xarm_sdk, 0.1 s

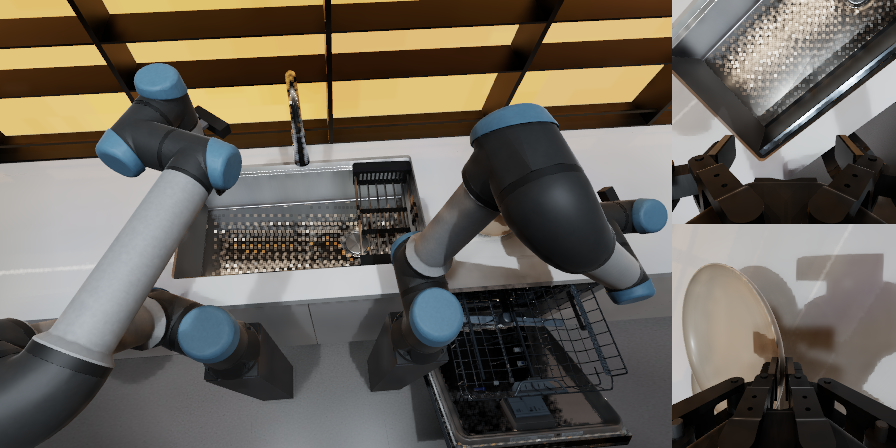R 286 -680 103, 49 10 -87, -75 -45 -47, 6. L 334 256 316, -1 3 -100, -65 -76 -1, 85. Camera -197 -16 1027, 48 -3 -87, -7 -100 0
right.set_servo_cartesian([285.5, -679.7, 102.5, -151.4, -8.3, -63.4])
right.set_gripper_position(60)
left.set_servo_cartesian([333.6, 256.2, 316.2, -179.2, 1.3, -40.3])
left.set_gripper_position(849)

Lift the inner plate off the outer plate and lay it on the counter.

right.set_servo_cartesian([283.3, -695.5, 97.1, -149.9, -7.4, -64.8])
right.set_gripper_position(0)
